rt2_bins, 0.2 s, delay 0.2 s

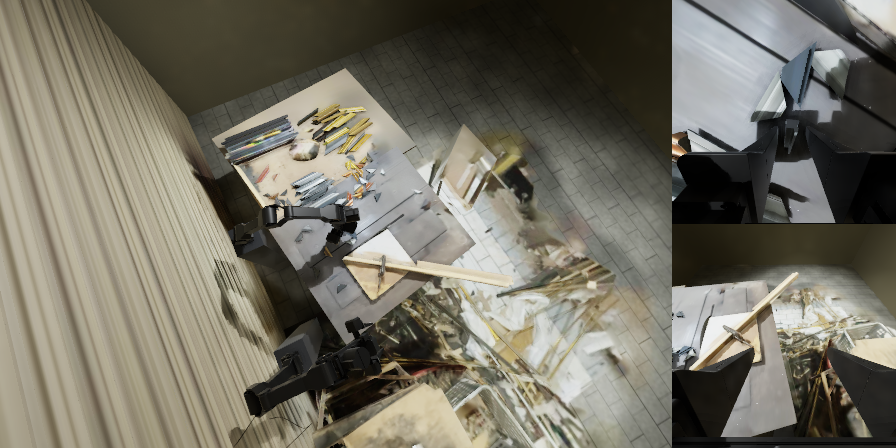R 356 -314 326, 77 -4 -64, -3 -100 2, 86. L 448 144 59, 14 -13 -98, -76 -65 -2, 33. Camera 296 -107 1340, 10 22 -97, 91 -42 0

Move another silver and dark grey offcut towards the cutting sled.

0 128 128 128 128 128 128 0 128 128 128 128 128 128 211
